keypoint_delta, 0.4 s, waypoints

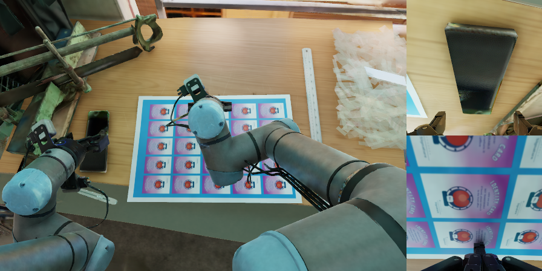R -21 785 428, 1 82 57, -100 0 1, 0. L -372 735 314, -3 71 70, -100 0 -5, 88. Camera 802, -5 92 38, 100 6 0

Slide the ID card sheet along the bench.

R499503537504501498495501499 L500500500500500500500501500
